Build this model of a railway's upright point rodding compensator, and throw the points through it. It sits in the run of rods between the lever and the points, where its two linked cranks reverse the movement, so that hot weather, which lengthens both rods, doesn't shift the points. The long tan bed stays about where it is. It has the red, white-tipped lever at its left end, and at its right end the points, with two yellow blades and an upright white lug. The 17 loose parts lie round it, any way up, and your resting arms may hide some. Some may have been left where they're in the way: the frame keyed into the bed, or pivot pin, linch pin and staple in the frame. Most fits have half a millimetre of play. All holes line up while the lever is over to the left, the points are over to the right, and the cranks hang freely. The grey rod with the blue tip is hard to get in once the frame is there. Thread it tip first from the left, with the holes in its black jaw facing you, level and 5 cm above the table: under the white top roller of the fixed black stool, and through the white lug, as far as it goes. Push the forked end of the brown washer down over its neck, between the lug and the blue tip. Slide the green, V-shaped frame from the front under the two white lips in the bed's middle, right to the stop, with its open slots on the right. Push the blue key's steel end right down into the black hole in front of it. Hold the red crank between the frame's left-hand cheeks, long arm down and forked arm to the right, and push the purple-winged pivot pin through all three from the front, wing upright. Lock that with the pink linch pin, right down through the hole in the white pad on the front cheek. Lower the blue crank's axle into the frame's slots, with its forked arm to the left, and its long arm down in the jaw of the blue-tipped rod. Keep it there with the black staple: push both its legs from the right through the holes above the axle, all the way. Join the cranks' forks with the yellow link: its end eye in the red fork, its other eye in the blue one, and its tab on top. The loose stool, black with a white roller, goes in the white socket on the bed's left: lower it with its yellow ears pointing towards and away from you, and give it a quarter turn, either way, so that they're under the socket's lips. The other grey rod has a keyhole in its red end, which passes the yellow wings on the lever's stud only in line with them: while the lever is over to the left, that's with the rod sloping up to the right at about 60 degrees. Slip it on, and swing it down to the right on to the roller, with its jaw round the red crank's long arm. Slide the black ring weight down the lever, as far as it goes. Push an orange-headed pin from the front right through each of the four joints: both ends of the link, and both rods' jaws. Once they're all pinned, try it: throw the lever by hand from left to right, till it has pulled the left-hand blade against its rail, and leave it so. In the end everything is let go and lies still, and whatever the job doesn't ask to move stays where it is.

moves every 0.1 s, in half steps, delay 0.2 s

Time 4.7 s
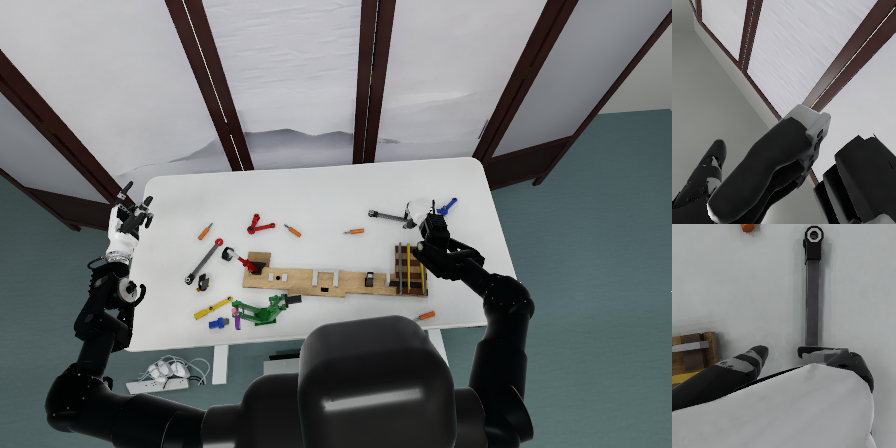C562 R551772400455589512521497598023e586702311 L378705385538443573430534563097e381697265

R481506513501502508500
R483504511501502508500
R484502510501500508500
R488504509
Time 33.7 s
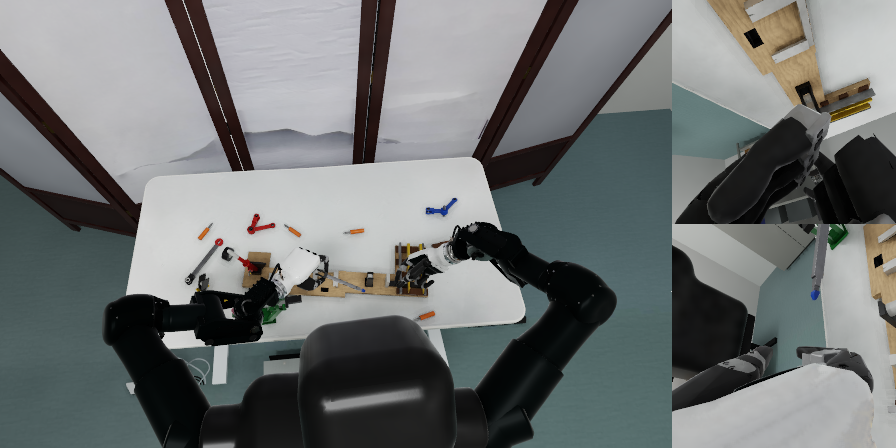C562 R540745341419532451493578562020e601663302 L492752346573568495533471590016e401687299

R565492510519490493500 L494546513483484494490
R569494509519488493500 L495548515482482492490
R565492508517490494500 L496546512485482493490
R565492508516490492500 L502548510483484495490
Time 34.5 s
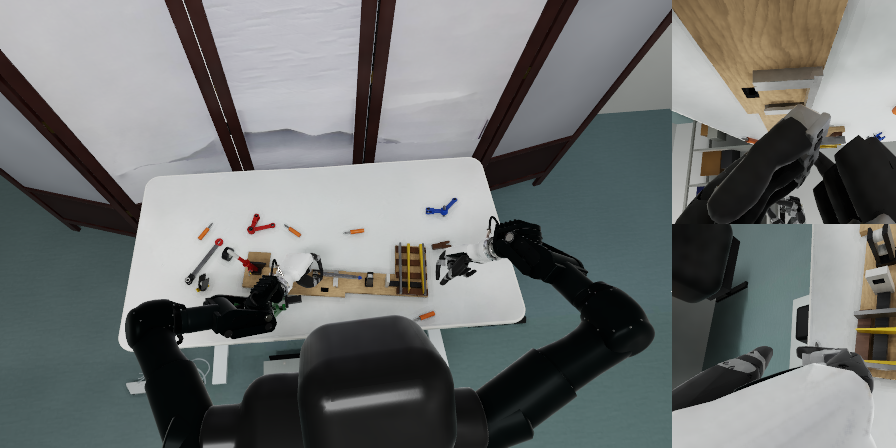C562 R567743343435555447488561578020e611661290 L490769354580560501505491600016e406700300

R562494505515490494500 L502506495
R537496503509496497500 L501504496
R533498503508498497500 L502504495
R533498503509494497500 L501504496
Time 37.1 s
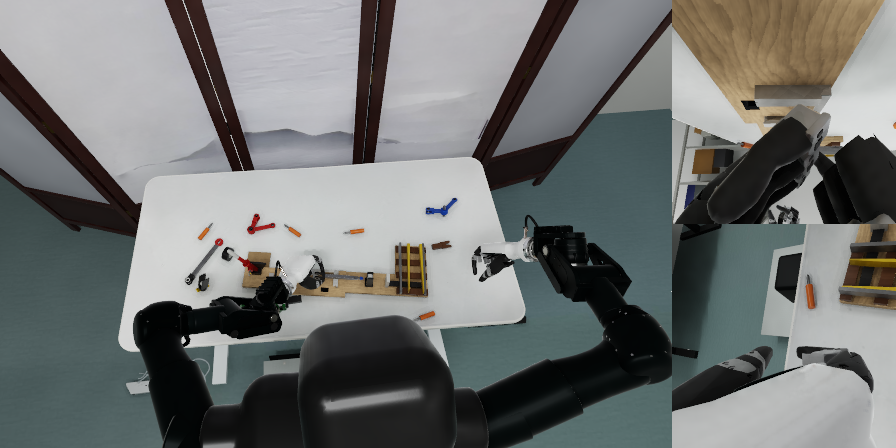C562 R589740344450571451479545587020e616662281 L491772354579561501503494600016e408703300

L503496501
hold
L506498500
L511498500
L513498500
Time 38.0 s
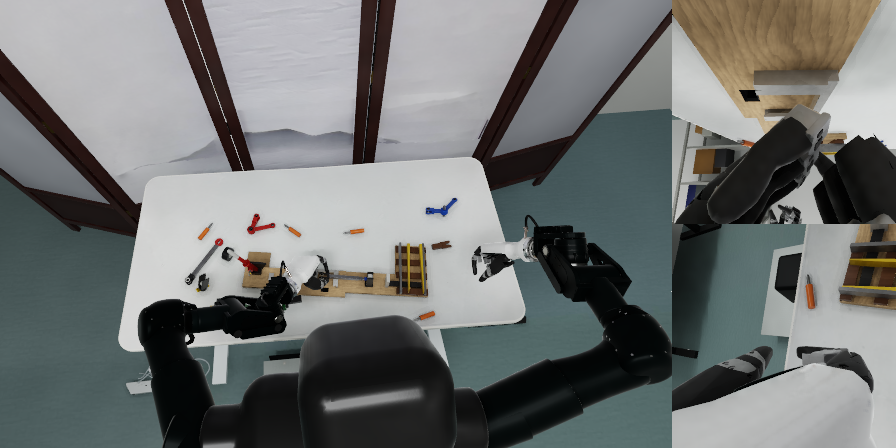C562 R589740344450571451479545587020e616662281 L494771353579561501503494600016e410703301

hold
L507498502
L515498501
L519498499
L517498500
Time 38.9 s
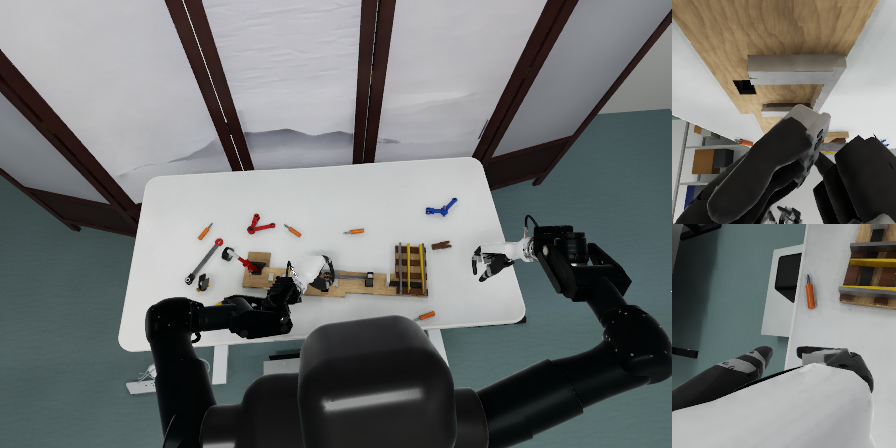C562 R589740344450571451479545587020e616662281 L498771353579561502503494600016e413704303

L507498502
hold
hold
hold
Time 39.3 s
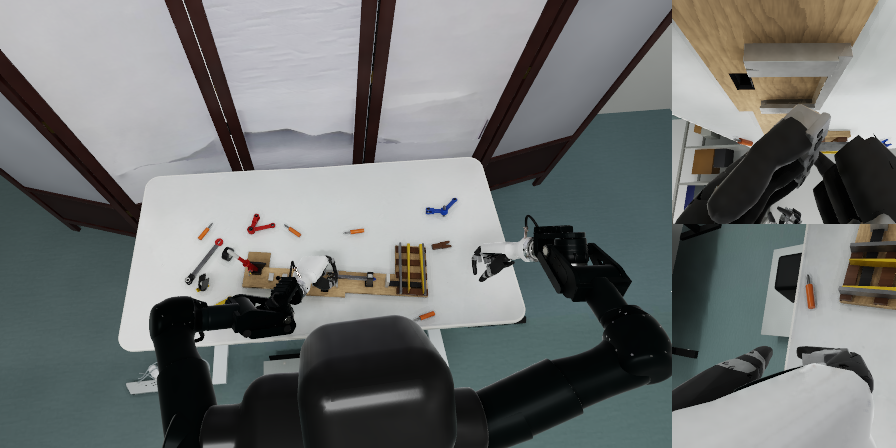C562 R589740344450571451479545587020e616662281 L500771353579561501503494600016e415705303

L509498501
L517500500
L515500499
L513500500
L513498500
L515498499
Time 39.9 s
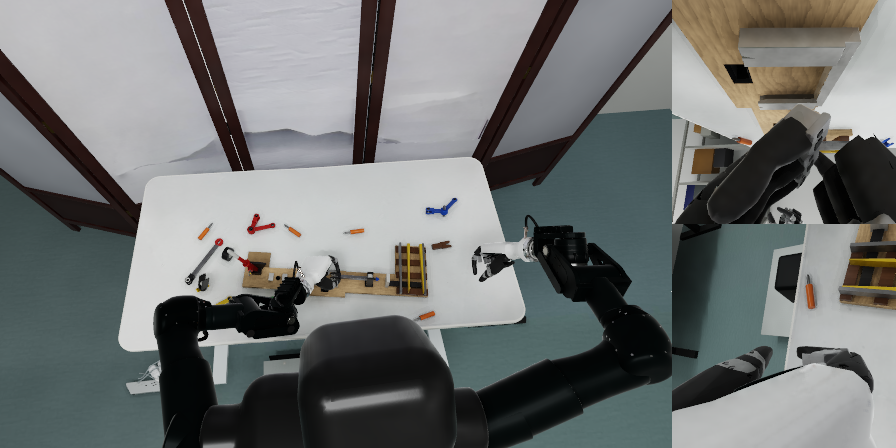C562 R589740344450571451479545587020e616662281 L502771353579561501503494600016e416705304

L515498499
L515500499
L515500499
L509500501
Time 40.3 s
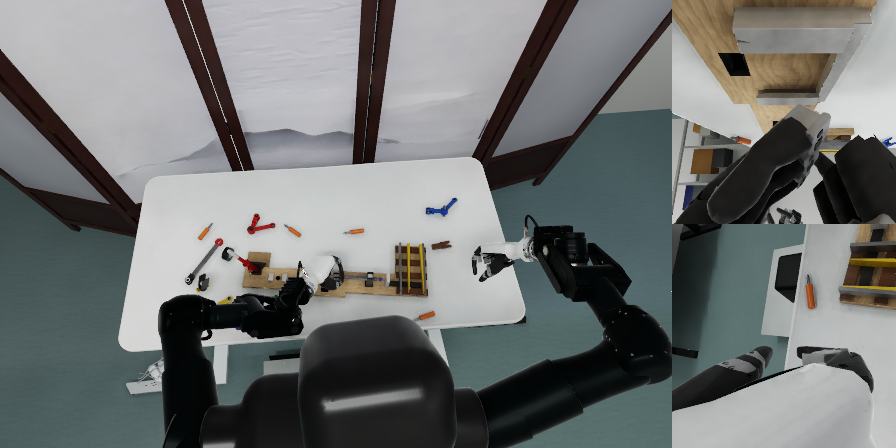C562 R589740344450571451479545587020e616662281 L505771353579561502503494600016e418705305

L503498501e507492506
hold
hold
hold
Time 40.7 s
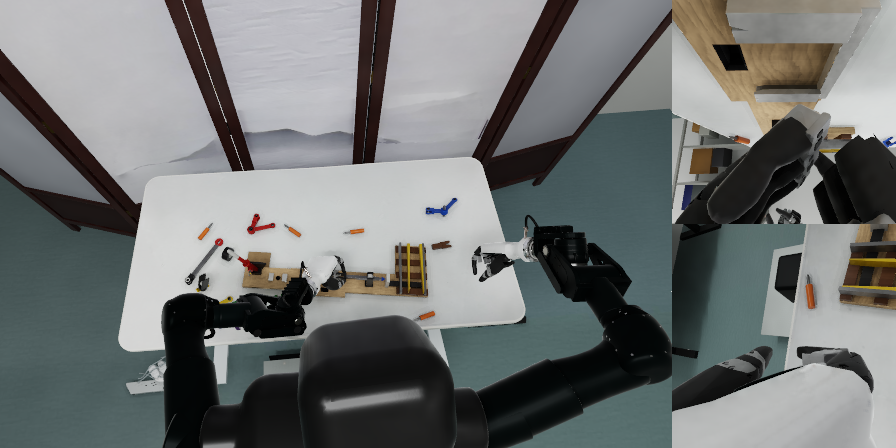C562 R589740344450571451479545587020e616662281 L506771353579561502502494600016e420705306

hold
L504500499501498502490
L506500498
L506500500
hold
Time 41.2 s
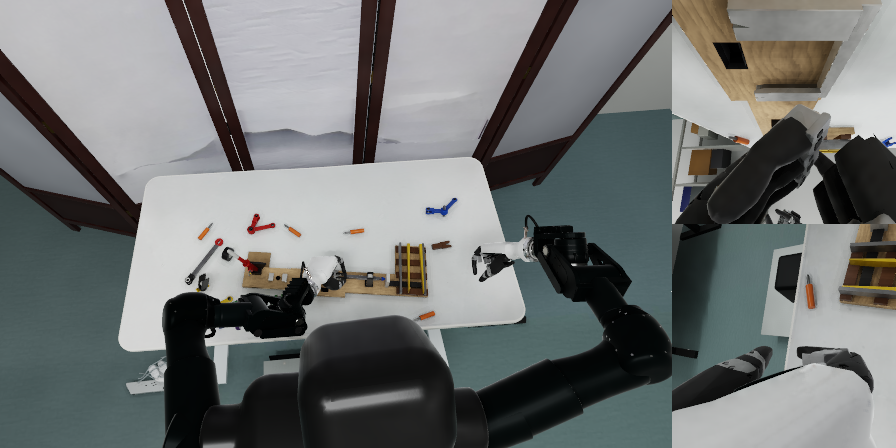C562 R589740344450571451479545587020e616662281 L506771353579561502502494600016e420705306

hold
hold
L503502501
L509502501
L506502500
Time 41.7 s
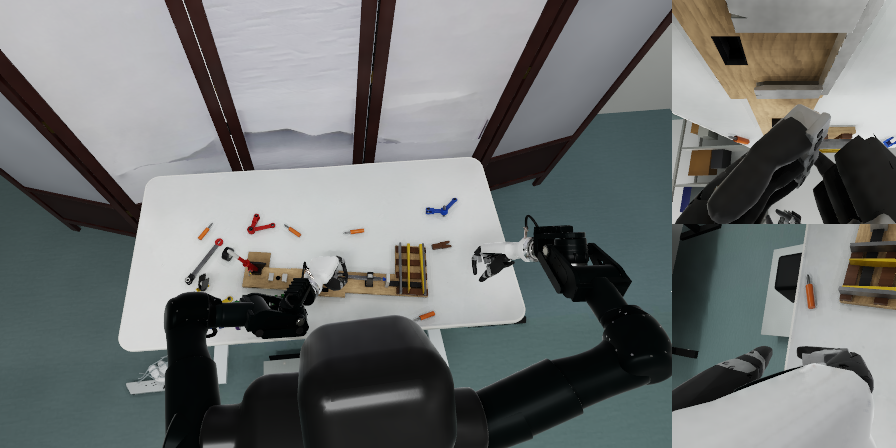C562 R589740344450571451479545587020e616662281 L507771353579561502502494600016e421705306

hold
hold
hold
L503500501
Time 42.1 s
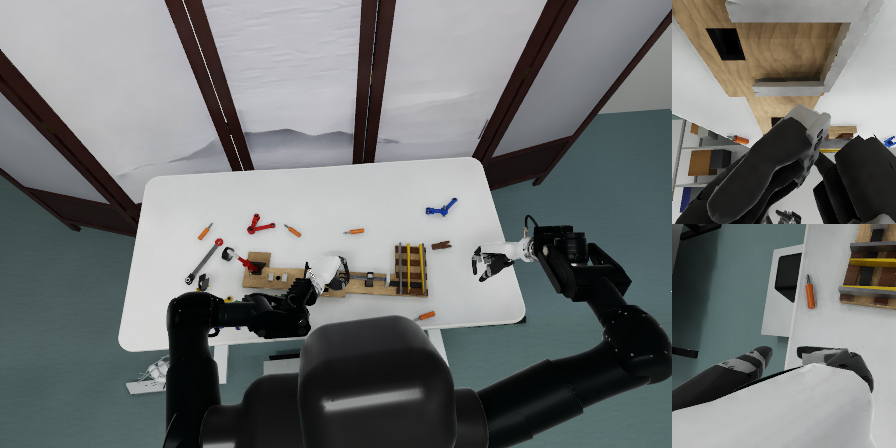C562 R589740344450571451479545587020e616662281 L508771353579561502502493600016e422705306

L508500499
L508500499
L506500498
hold
hold
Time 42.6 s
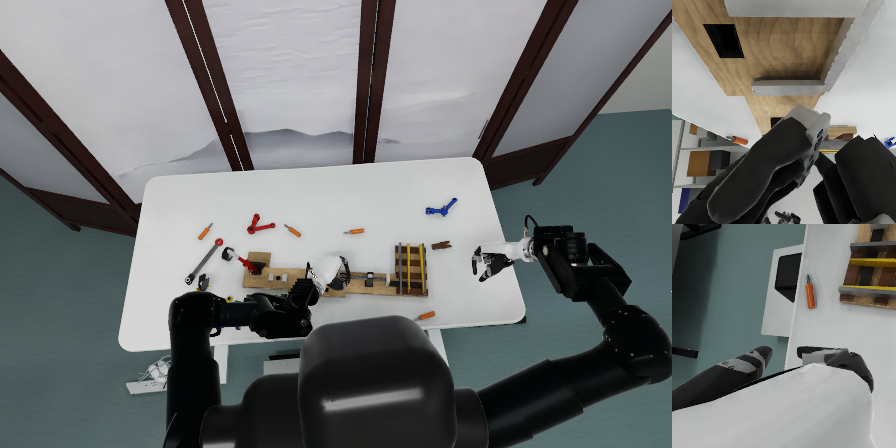C562 R589740344450571451479545587020e616662281 L509771353579562503502494600016e423705307

hold
L500500500
L499500503
L500500500500500500514
L500500500
hold
L498500501500500500494
L498500501500500500493
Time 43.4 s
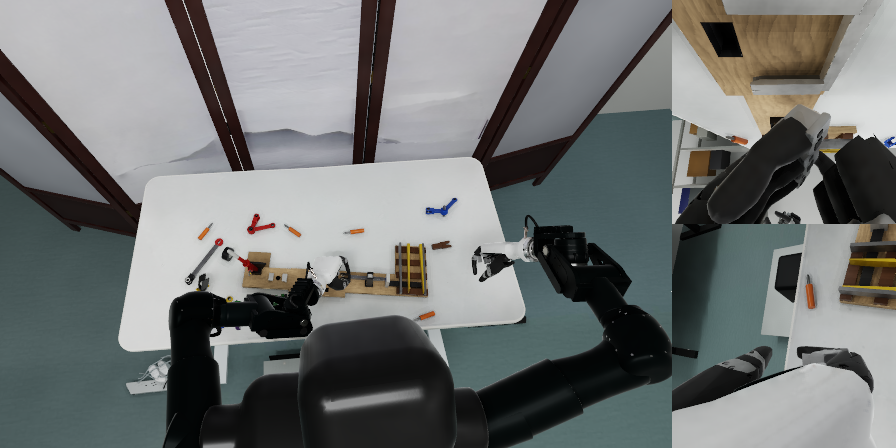C562 R589740344450571451479545587020e616662281 L509771353579562503502493600018e423705307

hold
hold
hold
hold
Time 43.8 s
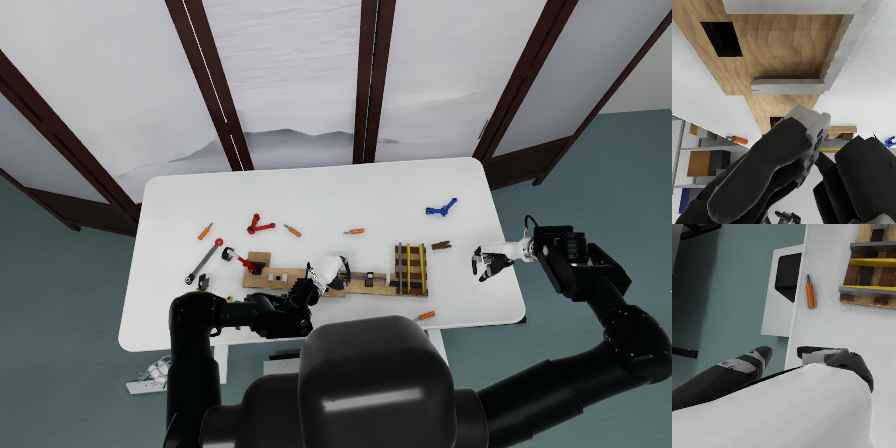C562 R589740344450571451479545587020e616662281 L509771353579562503502493600017e423705307

L500502500
L500506500
L500506500500500500486
L499504498500500500486
L499504498498500501489
L499504498498500501489
L499504498500500500489
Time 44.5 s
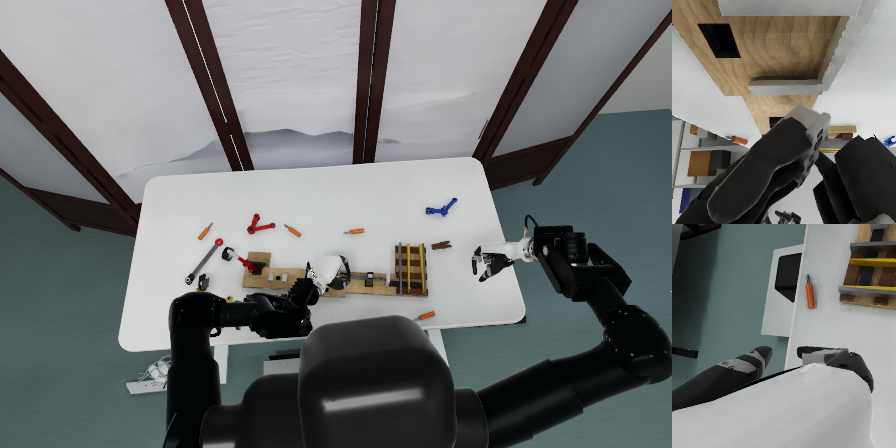C562 R589740344450571451479545587020e616662281 L509771353579561503502493600016e423705307

L499504498
L499504498
L499504498
L499504498
L499504498
L499504498
L499504498
L499504498
L499504498
L499504498
L499504498
L499504498
L499504498
L504502499499500503490
L506500498
L508498497501500504490
L511496496
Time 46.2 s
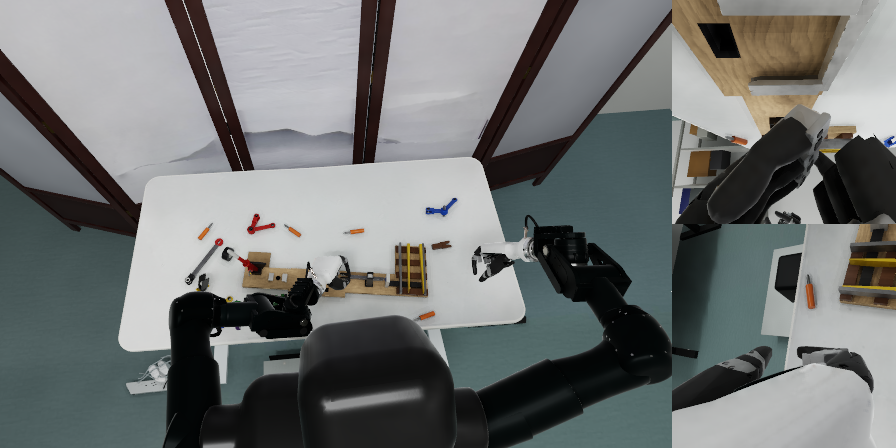C562 R589740344450571451479545587021e616662281 L509771353579562503502493600016e424705307

L511494496
L509496497
L509496497
L509496497
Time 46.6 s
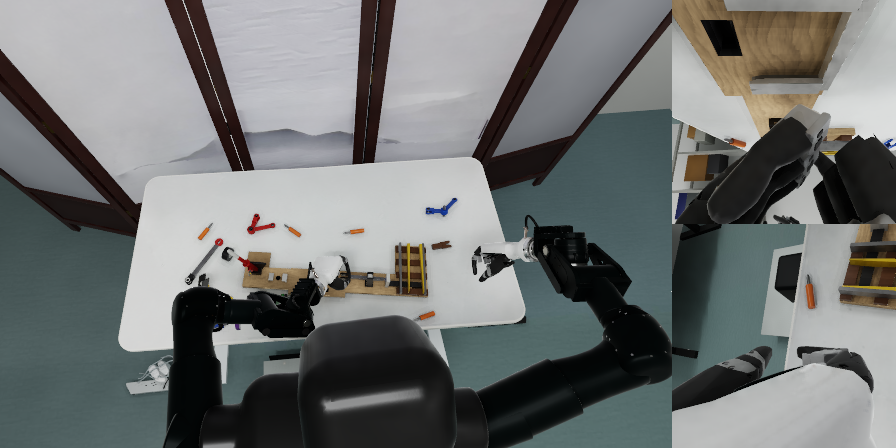C562 R589740344450571451479545587021e616662281 L509771353577563504501493600016e426702308

L509496497
L509498497
L506498498
hold
hold
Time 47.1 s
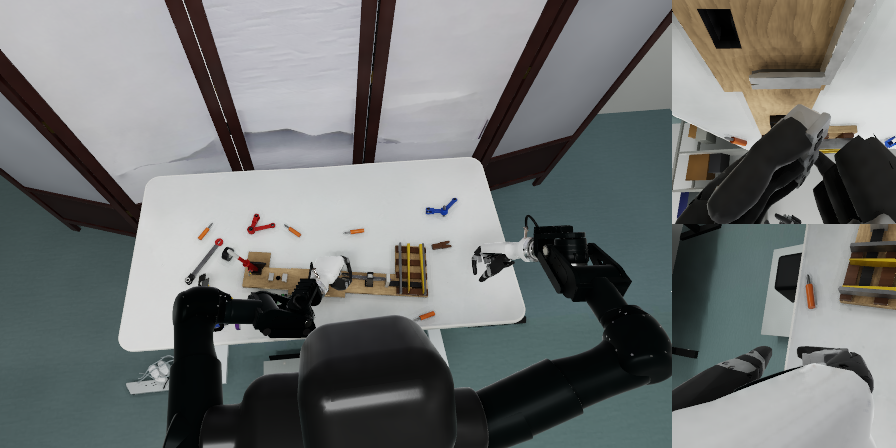C562 R589740344450571451479545587021e616662281 L511771353578563503502492600016e426702309

hold
L506500500
L513500500
L510502498
L508502499
L511502500
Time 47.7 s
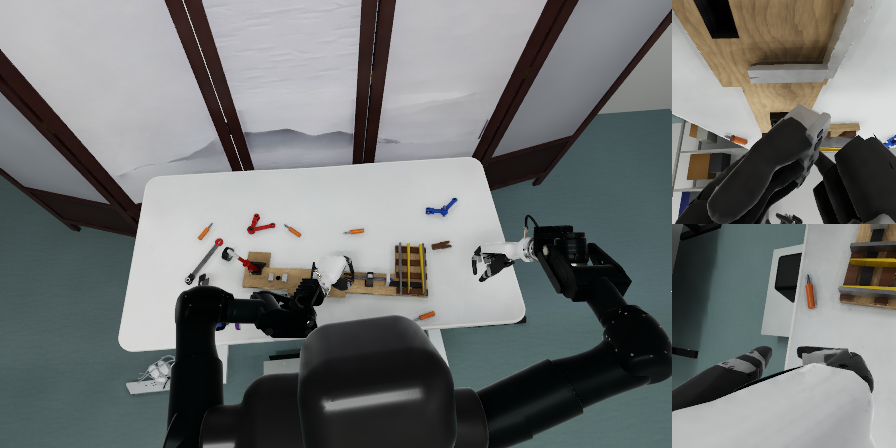C562 R589740344450571451479545587021e616662281 L512771353578563503502492600016e428702309

L509502501
hold
hold
hold
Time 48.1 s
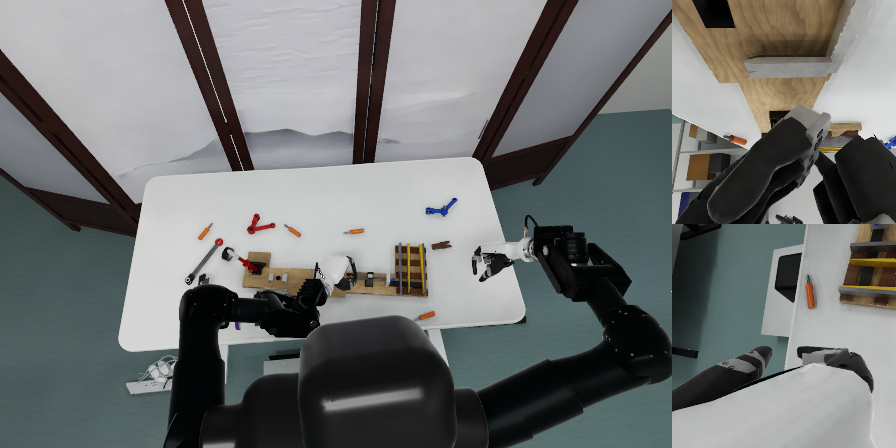C562 R589740344450571451479545587021e616662281 L514771353578563503502492600016e430701310

hold
L500500500500498500520
L500500500500498500520
L500498500500500500510
L496500501498500501505
L496502501
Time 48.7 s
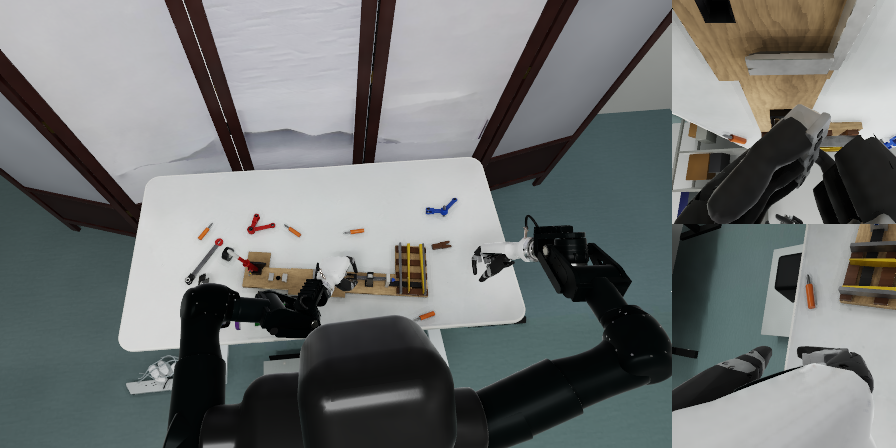C562 R589740344450571451479545587021e616662281 L514771352578563503502492600024e430701310

L495500504
L497500503
hold
hold
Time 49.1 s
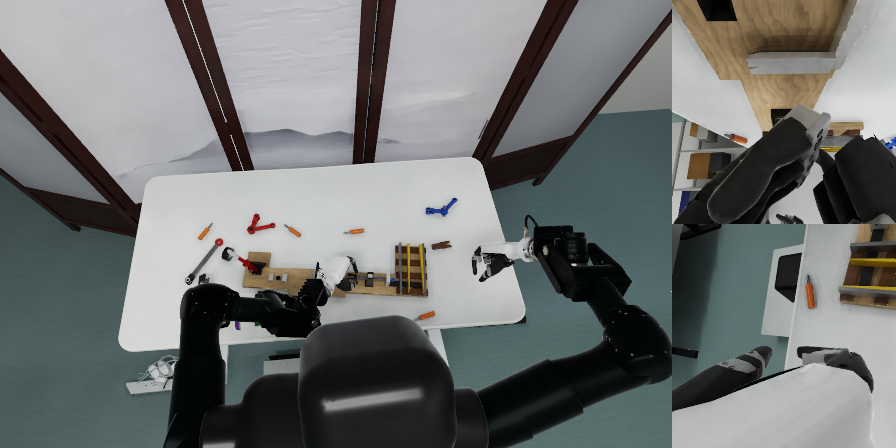C562 R589740344450571451479545587021e616662281 L514771352578563503502493600025e430701310

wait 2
R487512524510498488509 L492496501
R476524549518496479509 L485490501
R468518541513492484506 L487490500
R468522541513492484500 L478482499
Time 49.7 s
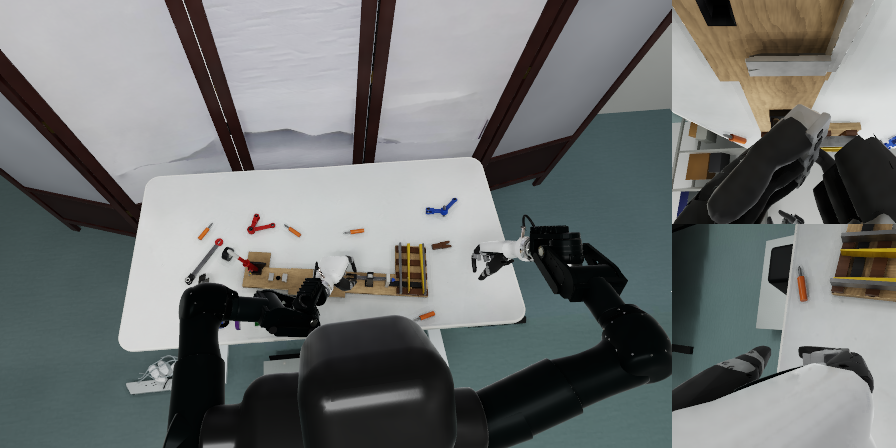C562 R589742347454577455482542589024e616662282 L513770353578563503502493600025e429700310

R465528551518494480500 L470472498
R468522540513494484500 L471472502502500499500
R468524540513494483500 L486484503
R465528551518494479500 L496496501
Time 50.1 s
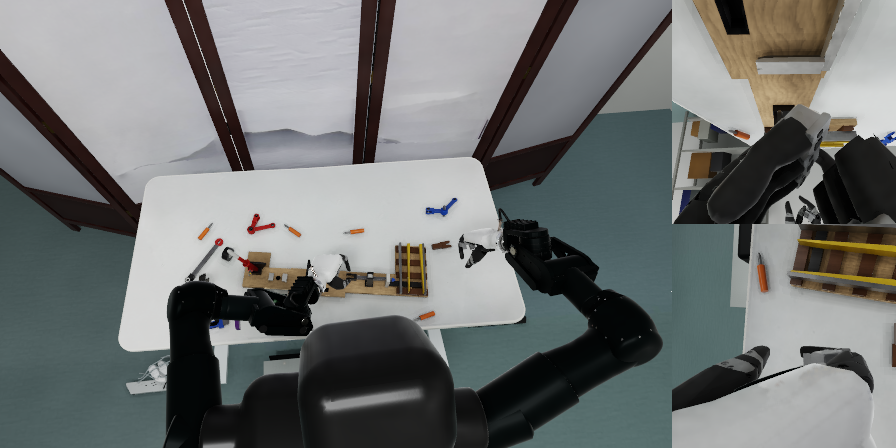C562 R582747358468588464484532593025e612662289 L508766353578563503502493600025e425697310

R463524539513492484500
R468526540513492483500
R467530550518494479500
R466526540513494484500
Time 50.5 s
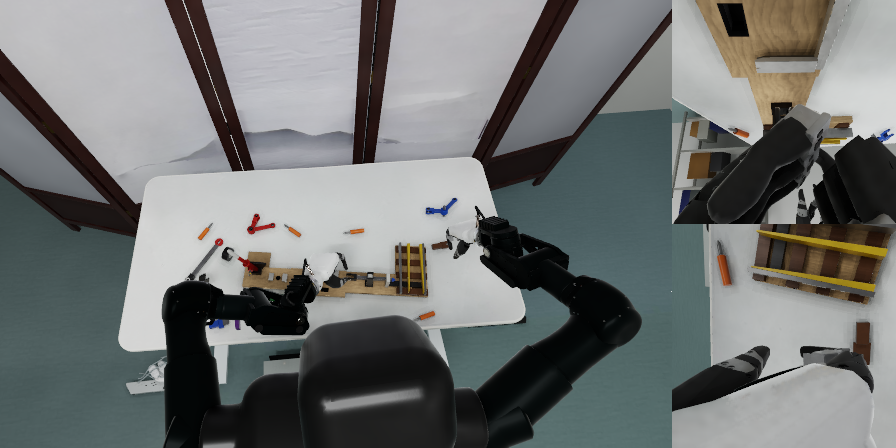C562 R577752367482595474485523596025e606664297 L507766353578563503502493600025e423696309

R465528538513492483500
R466530553518492479500
R466528540513494483500e463532537
R469530537513494483500e460536536
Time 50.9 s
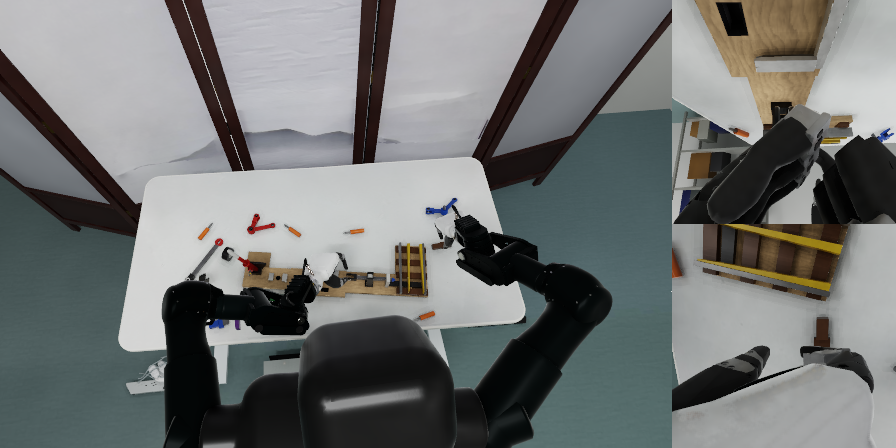C562 R572756376495599485485514598025e600667304 L507765353578563503502492600025e423696309

R471532538515494482500
R466528536511494483500 Le506490504
R477518519505496490500 Le506490504
R483516517505496492500 L504496501
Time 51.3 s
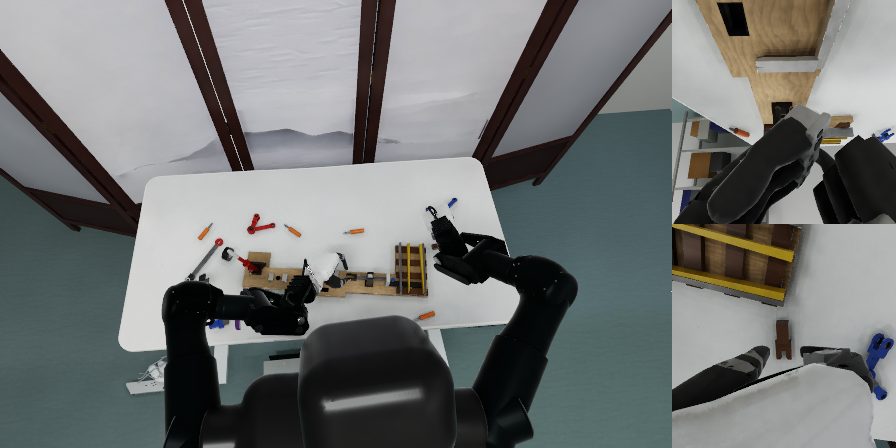C562 R565762385510599497483505598025e591674312 L507766353578563503502493600025e423695310

R486514520507498491500 L504498499
R483514519505498492500
R487512516506496493500
R490510512504498494500
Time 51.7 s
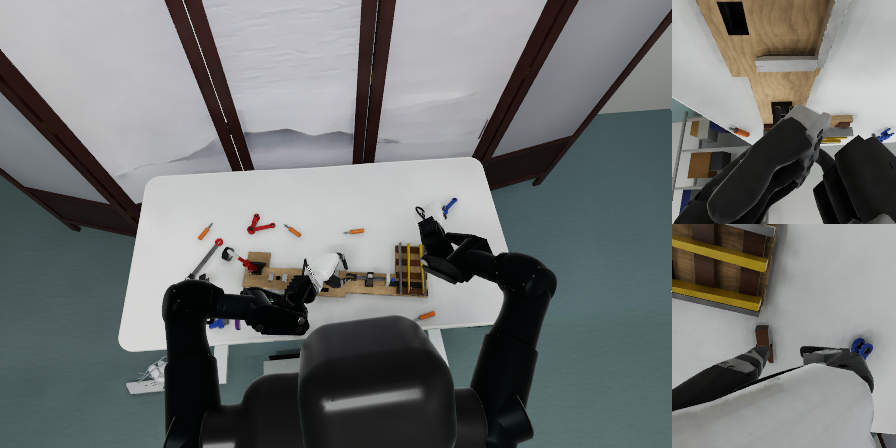C562 R563764388515599501482502598025e586677315 L507765353578563503502492600025e424695310

R490510508502498495500e474504510
R490508508502498495500
R484502514505498496500
R488504513505498496500
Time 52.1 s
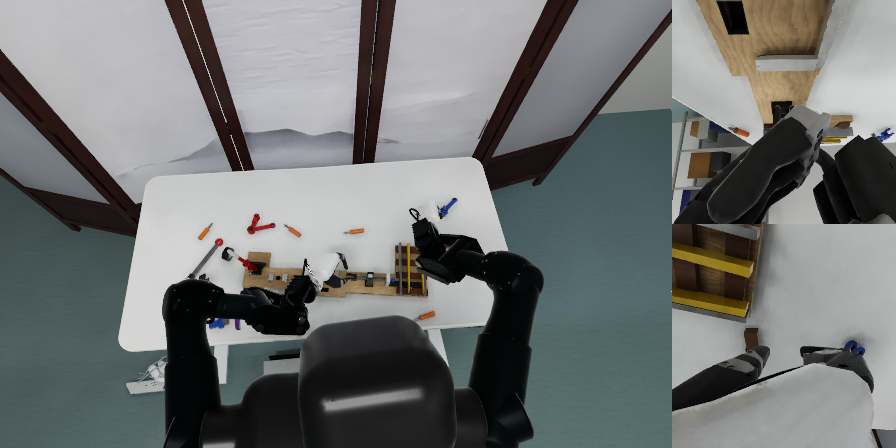C562 R562766391519598504481500598025e582679317 L507765353578563503502492600025e424694310

R491506505
R496504501
hold
hold
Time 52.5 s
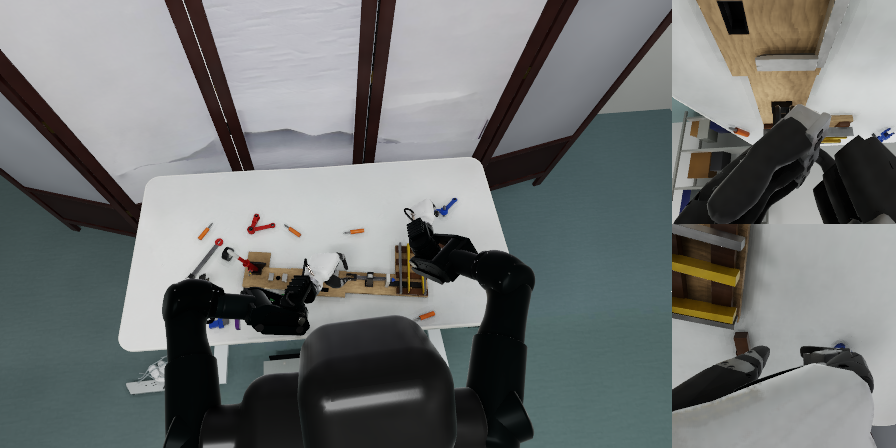C562 R560767393521598506480498598025e579681318 L507765353578563503502492600025e424694310

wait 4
R514512486
R529522470
R541528461
R544528463
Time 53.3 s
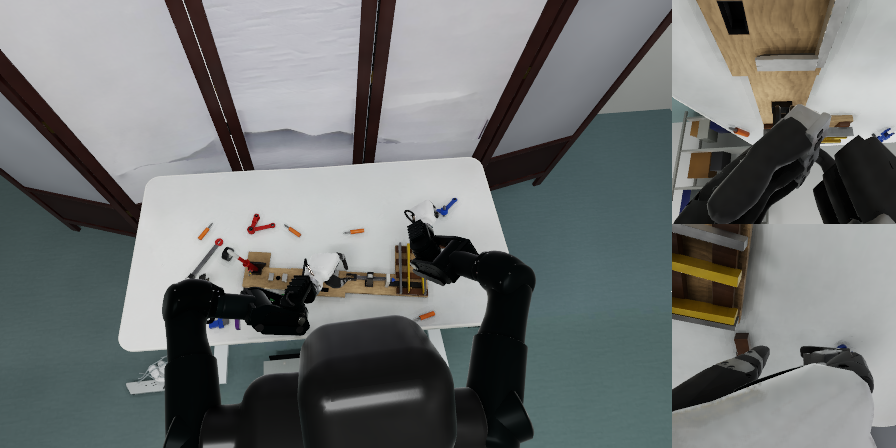C562 R561768391521597507479498598025e580681317 L507765353578563503502492600025e424694310

R541526466
R534522471
R528516477500504500500
R516518486e496502501
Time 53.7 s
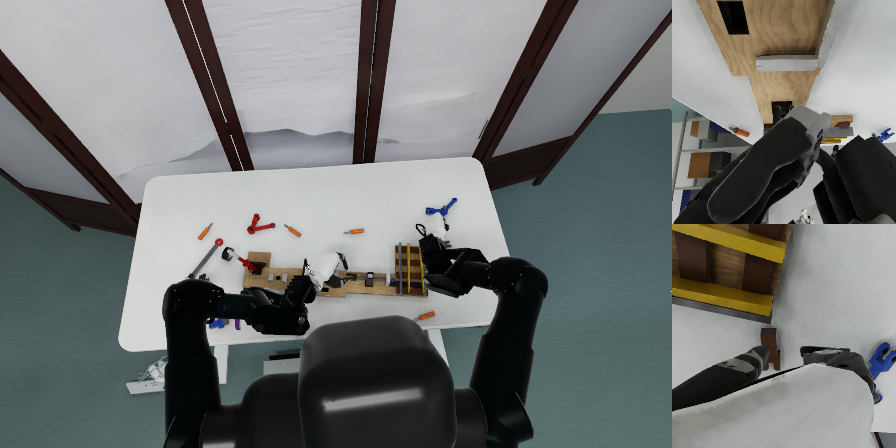C562 R569774383521597507479498598025e585682316 L507765353578563503502492600025e424694310

R507520495e485506506
R493508505
R494508502
R499512498
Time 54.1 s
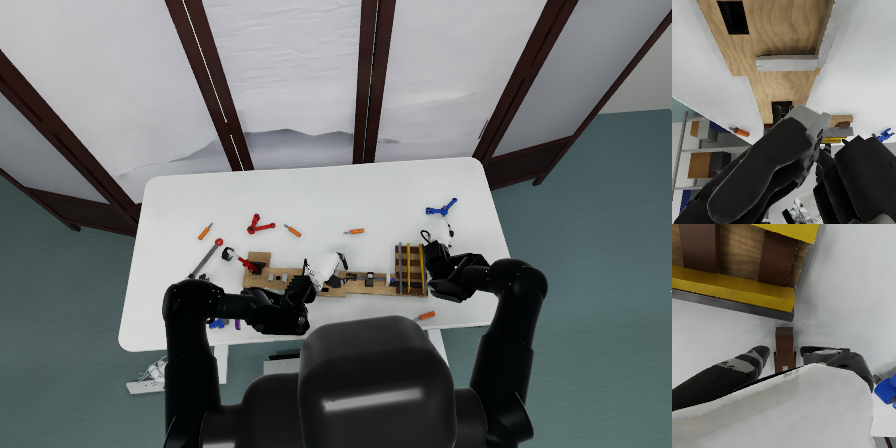C562 R572777382522597506481498598026e585683315 L507765353578563503502492600025e424694310

R499514498
R500514500
R500514500
R499514498e485504506
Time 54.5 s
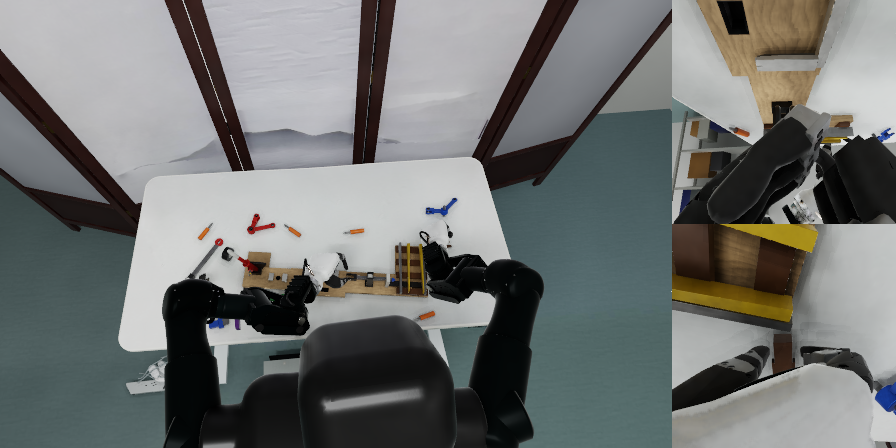C562 R571779382522597506481498598026e584685316 L507765353578563503502492600025e424694310

R497510499e483498506
R491498505
R495496504
hold
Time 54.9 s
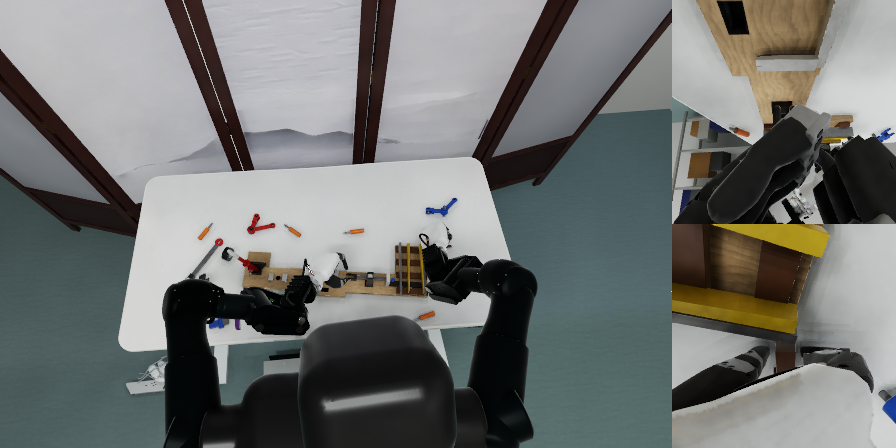C562 R572782381522597506481498598026e582686316 L507765353578563503502492600025e424694310

hold
R500498500500500500471
R500500500500500500471
R500500500500500500490
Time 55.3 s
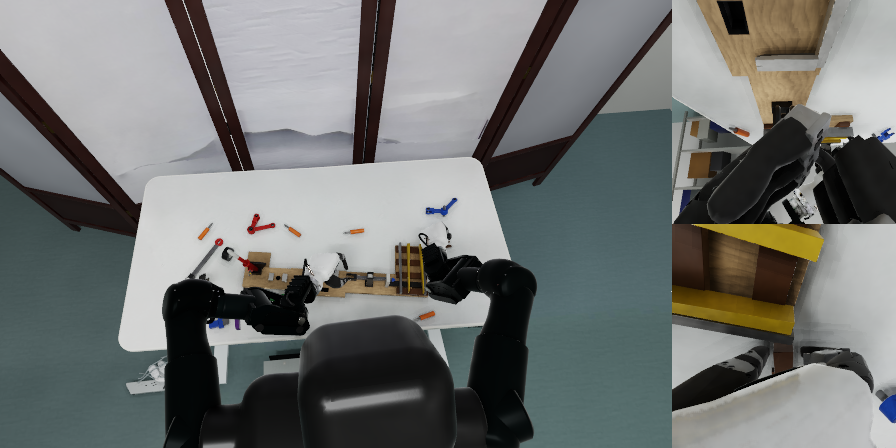C562 R571782382522597506481498598020e582686317 L507765353578563503502492600025e424694310

R500500500500500500490
R500500500500500500490
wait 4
R500482500
R500464500
R503454503
R503452503
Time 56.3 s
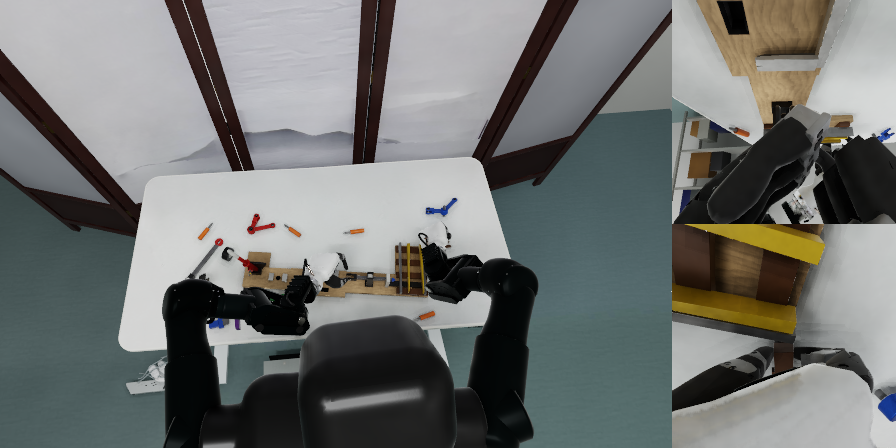C562 R571780381521598506480499598015e582684317 L507765353578563503502492600025e424694310

R503470503
R504488505
hold
hold
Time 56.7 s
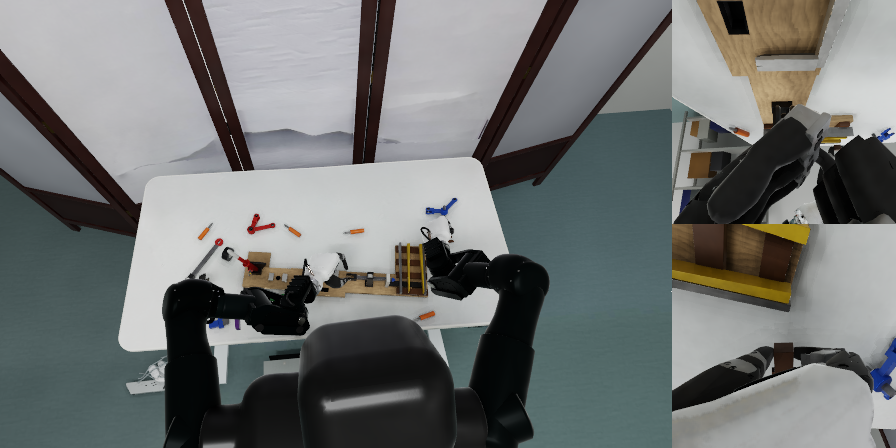C562 R571773382521597506480498598015e585678315 L507765353578563503502492600025e424694310

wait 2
R483488483499502515490
R463476469499504532490
R457468469499506539490
R466470470497506539490
R466472472497506539490
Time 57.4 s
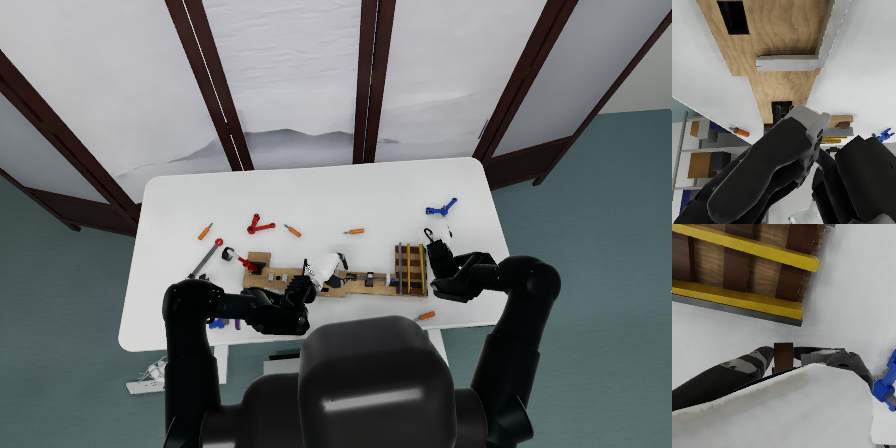C562 R566770377507600505483496598015e589675314 L507765353578563503502492600025e424694310

R471474472499506539490e535482474
R471476472499506539490e533488475
R471476474499506539490
R472478476499506539490
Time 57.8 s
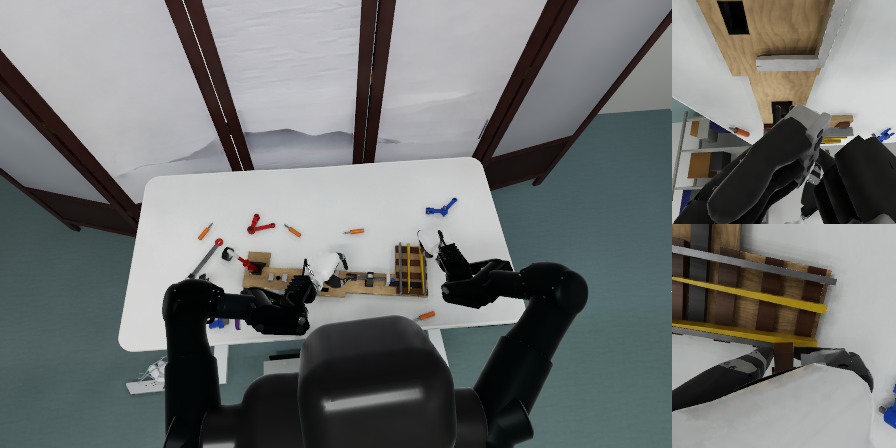C562 R559764371475597503488494599015e598672307 L507765353578563503502492600025e424694310

R477484472497506537490
R478484474497506537490
R478486474497506537490
R478486474497506539490
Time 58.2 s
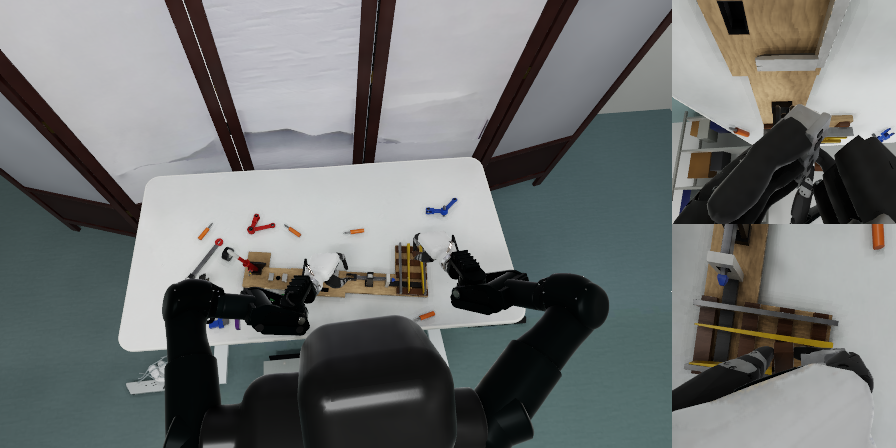C562 R553759366449586503493492600015e605673302 L507765353578563503502492600025e424694310

R479488472497506539490e534530464
R481490471497506537490e532534465
R486498467494506536490
R480496469494506536490
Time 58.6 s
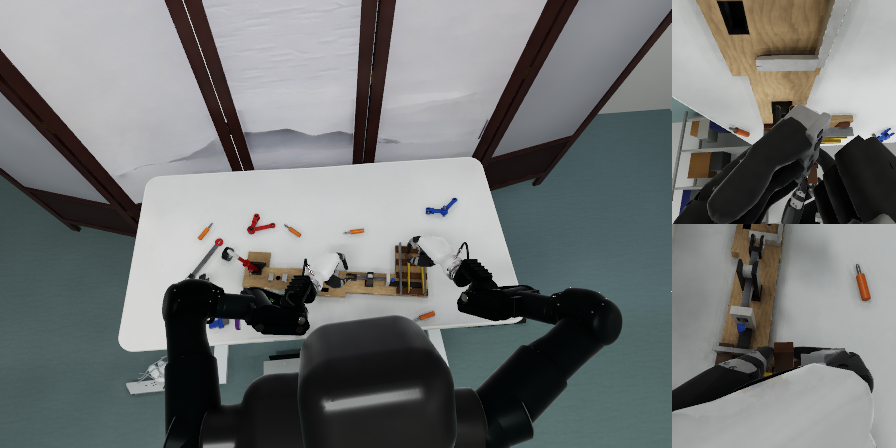C562 R548755361426567504499492600015e610677296 L507765353578563503502492600025e424694310

R479492472495506538490
R480494473496504536490
R485498478497504527490
R487498481497504522490e510534479
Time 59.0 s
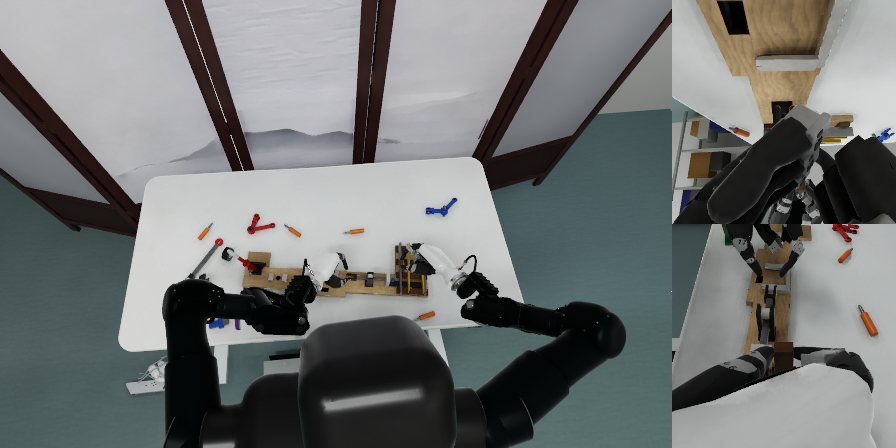C562 R545753357412547505503495600015e613682292 L507765353578563503502492600025e424694310

R490500489498502513490e508526482
R498512482495502508490
R491500488498502511490
R488496490498502513490
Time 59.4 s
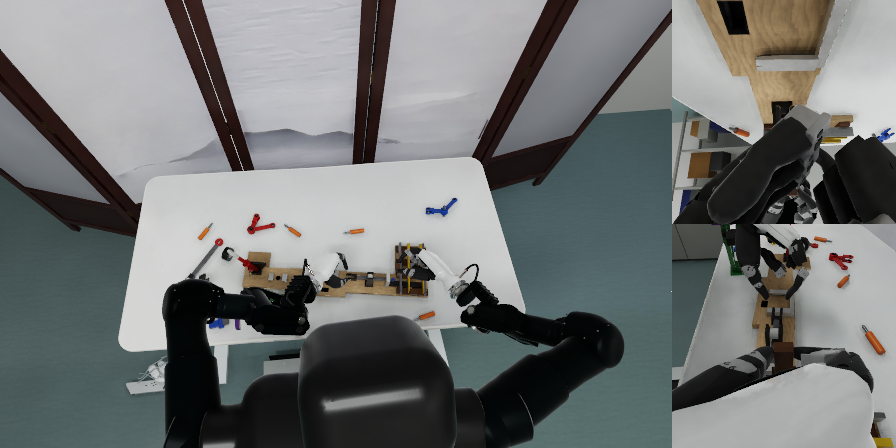C562 R543752354407535507506497600015e615688289 L507765353578563503502492600025e424694310

R490498491498502513490
R490496491498500513490
R490498491498500511490e505524483
R493500494500502506490e505520483
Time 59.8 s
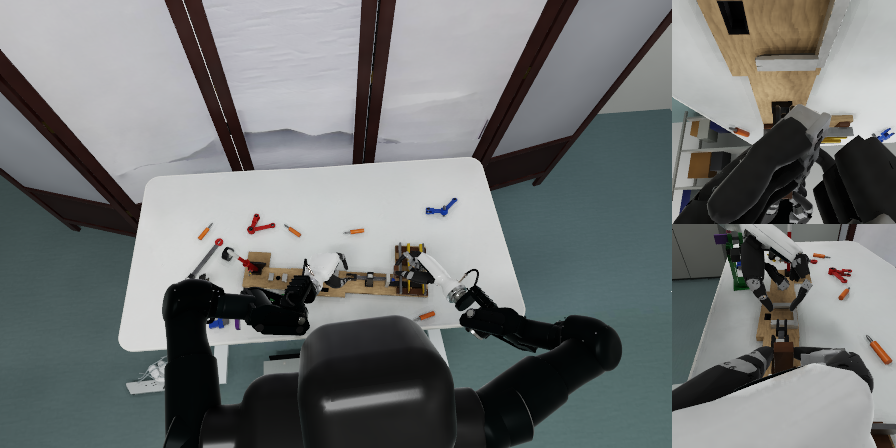C562 R542752352404526508507498600015e615690288 L507765353578563503502492600025e424694310

R501512491
R499504496
hold
hold
